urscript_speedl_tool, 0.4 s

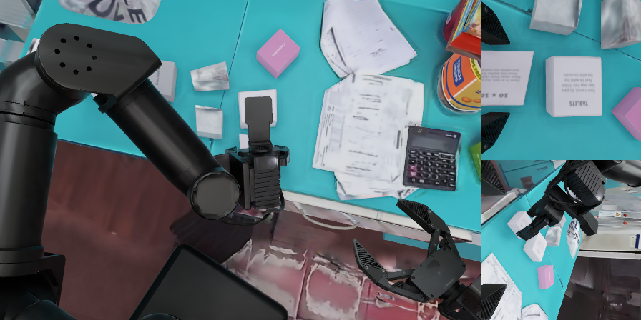R 227 667 70, -60 31 74, 78 0 63, 102. L 34 821 230, -1 90 43, 100 -1 4, 84. Camera 845, 0 97 25, 100 0 0

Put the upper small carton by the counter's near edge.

speedl(in_tool([0.000, 0.000, 0.000, 0.00, 0.00, 0.00]), a=5) # right
rq_move(0) # right
speedl(in_tool([0.019, 0.000, -0.046, 0.00, 0.00, 0.00]), a=5) # left
rq_move(47) # left
